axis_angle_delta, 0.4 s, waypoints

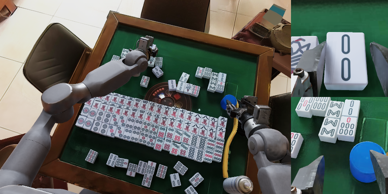R 577 -394 141, 72 19 -67, 26 -97 1, 45. L 851 21 6, 77 -5 -63, -7 -100 0, 41. Camera 148 -132 992, 38 10 -92, 26 -96 0

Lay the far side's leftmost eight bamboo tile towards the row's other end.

right position: 0.0 0.0 0.0; rotation: 0.00 0.65 -0.76 0.1; gripper: 4.5
left position: -3.2 4.8 3.7; rotation: 0.08 0.96 0.28 6.3; gripper: 5.2
